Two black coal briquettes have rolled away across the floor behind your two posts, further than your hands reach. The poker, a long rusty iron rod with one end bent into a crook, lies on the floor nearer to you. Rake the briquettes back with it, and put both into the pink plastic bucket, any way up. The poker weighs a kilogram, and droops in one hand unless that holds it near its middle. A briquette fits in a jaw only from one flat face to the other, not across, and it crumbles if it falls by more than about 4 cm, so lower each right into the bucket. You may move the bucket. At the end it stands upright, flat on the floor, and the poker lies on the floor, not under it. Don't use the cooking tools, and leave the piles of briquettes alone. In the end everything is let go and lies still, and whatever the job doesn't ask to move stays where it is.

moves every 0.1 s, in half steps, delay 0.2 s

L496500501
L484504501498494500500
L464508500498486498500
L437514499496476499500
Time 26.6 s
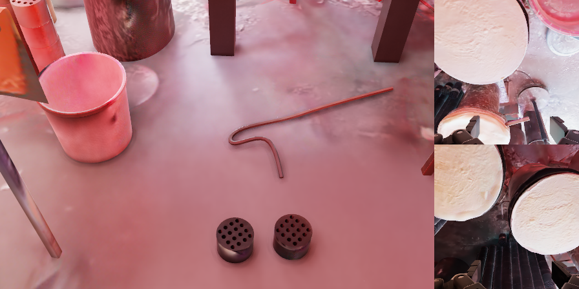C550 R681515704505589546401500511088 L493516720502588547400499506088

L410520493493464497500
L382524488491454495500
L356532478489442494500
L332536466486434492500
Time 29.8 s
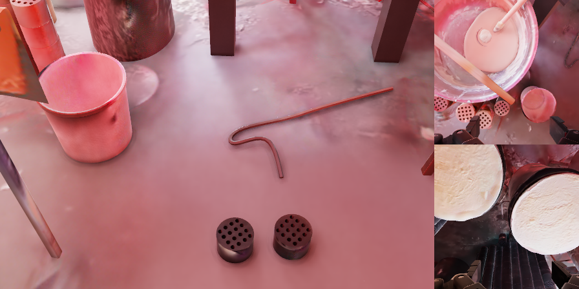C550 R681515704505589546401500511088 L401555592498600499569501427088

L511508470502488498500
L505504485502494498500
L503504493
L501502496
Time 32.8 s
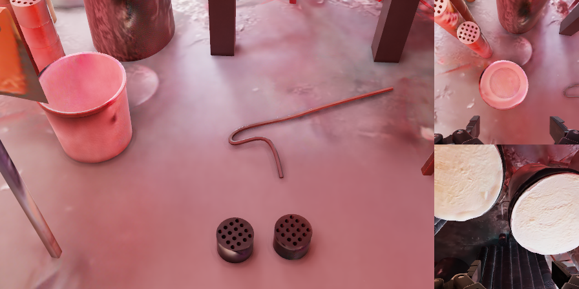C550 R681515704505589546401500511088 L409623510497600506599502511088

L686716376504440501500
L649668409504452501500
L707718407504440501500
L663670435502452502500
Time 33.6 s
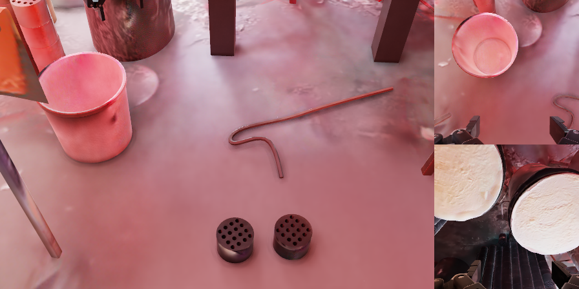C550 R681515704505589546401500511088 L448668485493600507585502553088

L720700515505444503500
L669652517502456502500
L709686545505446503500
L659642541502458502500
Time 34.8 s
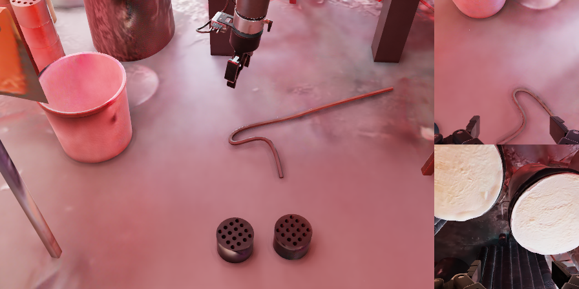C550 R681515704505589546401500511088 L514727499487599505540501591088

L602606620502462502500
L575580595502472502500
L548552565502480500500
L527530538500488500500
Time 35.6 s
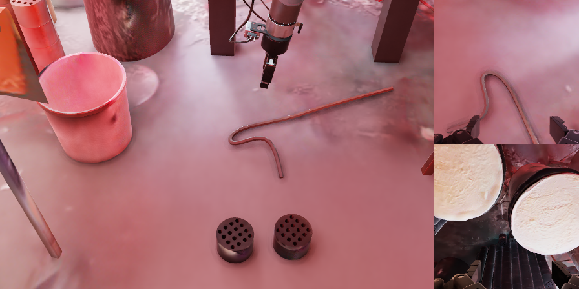C550 R681515704505589546401500511088 L533747519485599503518500598088

hold
hold
hold
hold
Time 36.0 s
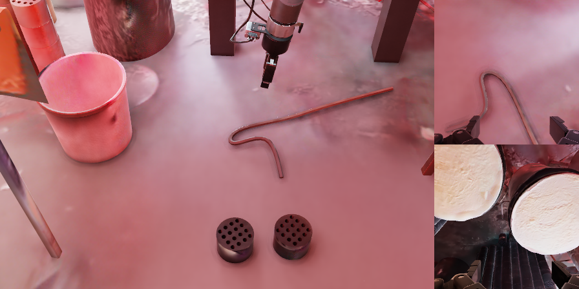C550 R681515704505589546401500511088 L533747519485599503518500598088

hold
L508508499500498500500
L534532496500492502500
L575568497500482502500
L622610501501470504500
L667646514501460504500
L701674534501452504500
L664640532501460504500
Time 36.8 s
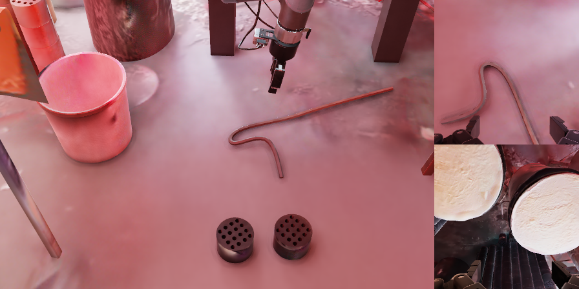C550 R681515704505589546401500511088 L540754519484599502511500599088

L676648555501458504500
L680650576499456504500
L687654597499452504500
L646622582499462504500
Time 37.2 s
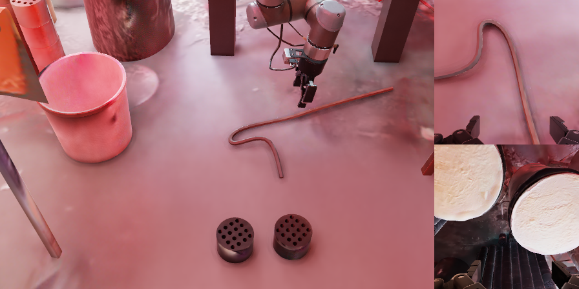C550 R681515704505589546401500511088 L562772523482598499493500600088

L635612590499464504500
L612594586499470504500
L588574574500476502500
L560550555500482502500
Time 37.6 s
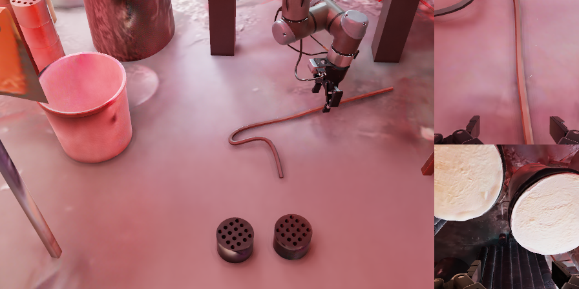C550 R681515704505589546401500511088 L583790534481598495474500597088

L536530534500490502500
L519516517
L510508508
L505504503
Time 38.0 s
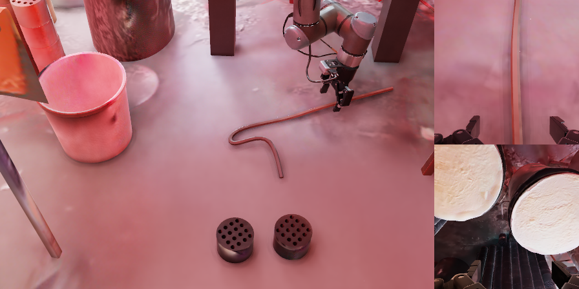C550 R681515704505589546401500511088 L590796540480598493467500595088

hold
hold
hold
hold
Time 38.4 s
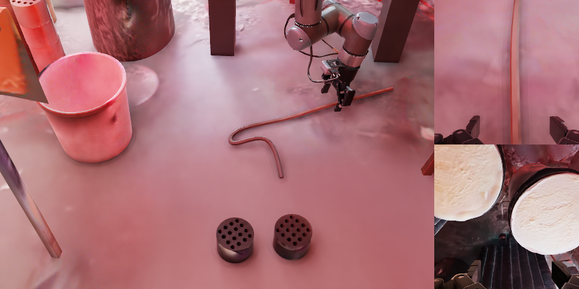C550 R681515704505589546401500511088 L591796541480598493467500594088

hold
L496512501
L494534503500498498500
L492544503
L492540503
L494528503
L496516501
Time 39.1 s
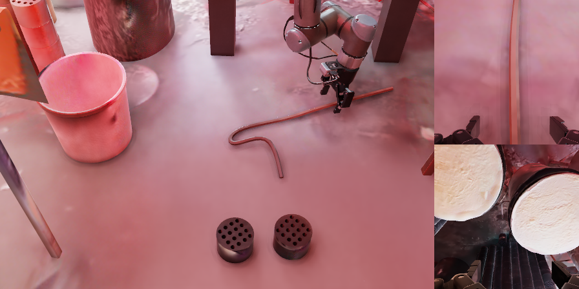C550 R681515704505589546401500511088 L590799541480598493467500594088

L498508500
hold
hold
hold
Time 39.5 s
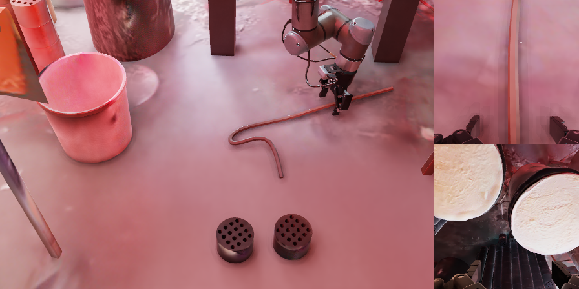C550 R681515704505589546401500511088 L590802541481598493467500594088

hold
hold
L500500500500500500460
L500500500500500500460
L500500500500500500460
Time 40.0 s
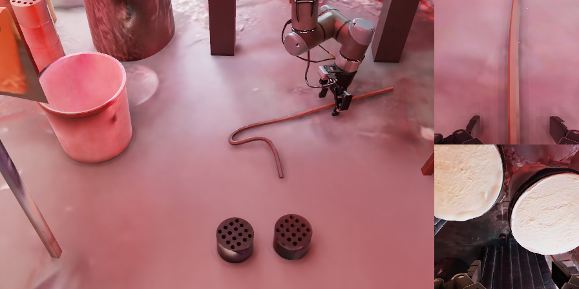C550 R681515704505589546401500511088 L590802541481598493466500594088

hold
L500500500500500500460
L500500500500500500460
L500500500500500500460
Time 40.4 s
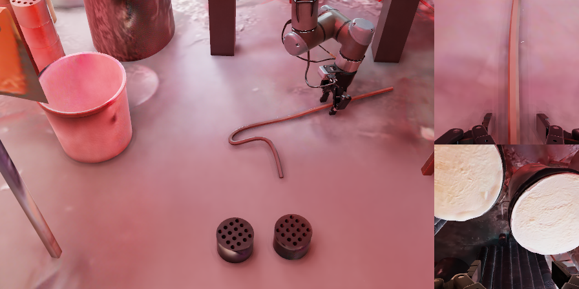C550 R681515704505589546401500511088 L590802541481598493466500594054

L500500500500500500460
L500500500500500500466
L498494502500500500479
L498494502500500502485
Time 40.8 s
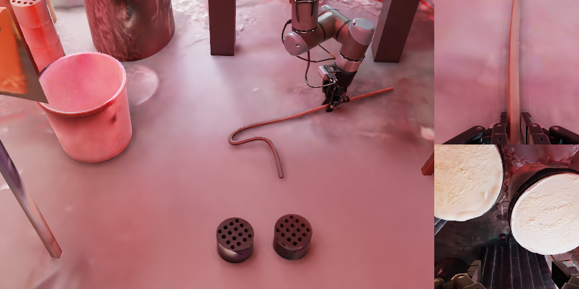C550 R681515704505589546401500511088 L590802541481598493466500594019

L500494502500500502485
L502496500500500500485
L504496497
L504496497
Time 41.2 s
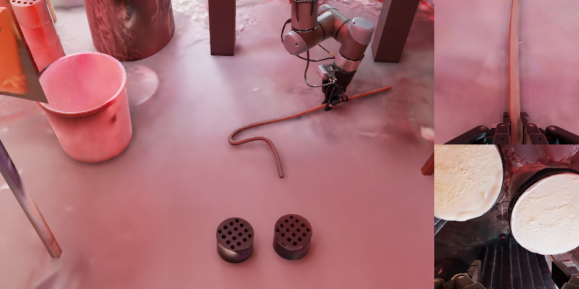C550 R681515704505589546401500511088 L589802542480598493466500594016

L504496497
L503496495
L496490490502500498490
L489484484501500496490
L480480479503498493490
L473476474505498491490
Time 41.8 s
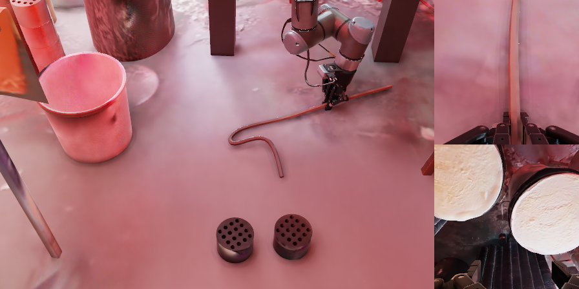C550 R681515704505589546401500511088 L589801542481598493466500594016

L474478478505498493490
L470480477505500493490
L467482475503500495490
L465484474503500495490
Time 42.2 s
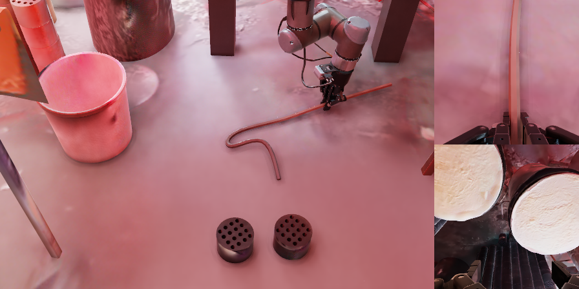C550 R681515704505589546401500511088 L587799539484599495466499594016

L463484472
L463486472503498495490
L463488472
L460488470
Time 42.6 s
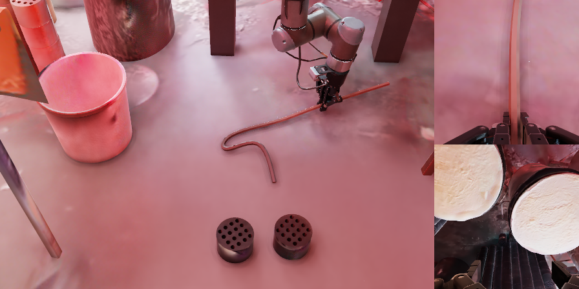C550 R681515704505589546401500511088 L583797536486599496466499594016

L460490470
L458490471502498498490
L460492470
L460492470
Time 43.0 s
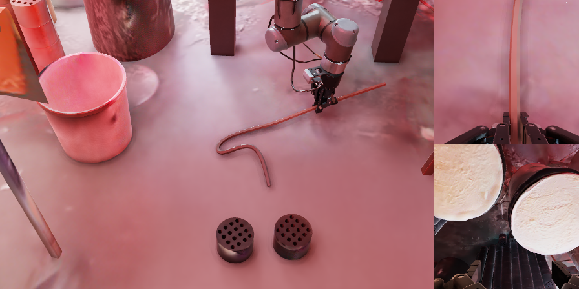C550 R681515704505589546401500511088 L579795533487599497465498594016

L460494470502500498490
L460494468
L460494468
L460494468502500498490
